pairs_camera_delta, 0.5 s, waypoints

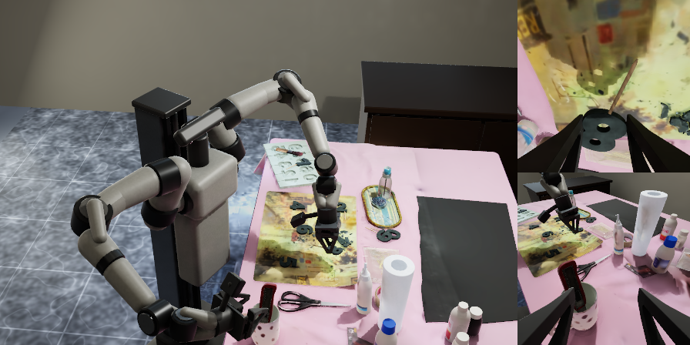R -9 306 1414, 70 -15 70, 69 40 -60, 57. L 212 222 1834, 11 92 37, 22 -39 89, 39. Base. Camera 1285, 0 -83 -56

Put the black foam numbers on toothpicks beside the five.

R: position x=+0 y=+0 z=+0 rotation rx=-0.6 ry=+0.2 rz=-0.1 grip=+1 | L: position x=-83 y=-2 z=+25 rotation rx=+4.4 ry=-19.7 rz=-6.5 grip=-10 | base forward=+0 left=+0 turn_left=+0.0
